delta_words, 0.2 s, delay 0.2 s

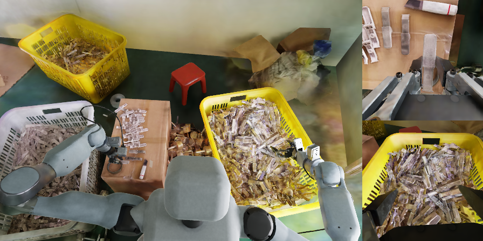R 509 1005 545, -26 58 77, 94 -1 33, 101. L -330 1113 490, 18 98 1, 2 1 -100, 22. Camera 1205, 0 82 57, 100 0 0

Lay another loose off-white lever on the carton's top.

L right 34 down 35 away 11 cw 1 tipright 1 close 22
